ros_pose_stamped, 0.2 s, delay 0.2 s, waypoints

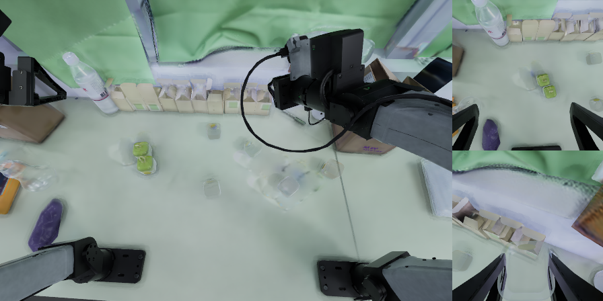R 425 -108 181, 74 33 -58, 40 -92 -1, 45. L 270 350 303, 47 -2 -88, -1 -100 2, 98. Camera 51 1 548, 45 4 -89, 5 -100 -2
right_pose: {position: {x: 0.4249, y: -0.1080, z: 0.1812}, orientation: {x: -0.871, y: -0.178, z: -0.448, w: 0.100}}
right_gripper: {position: 0.0448}
left_pose: {position: {x: 0.2700, y: 0.3500, z: 0.3033}, orientation: {x: 0.969, y: -0.003, z: 0.245, w: 0.011}}
left_gripper: {position: 0.0982}

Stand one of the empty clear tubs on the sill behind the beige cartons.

right_pose: {position: {x: 0.4839, y: -0.0655, z: 0.2147}, orientation: {x: -0.871, y: -0.181, z: -0.441, w: 0.118}}
right_gripper: {position: 0.0346}
left_pose: {position: {x: 0.2700, y: 0.3500, z: 0.3034}, orientation: {x: 0.969, y: -0.003, z: 0.245, w: 0.011}}
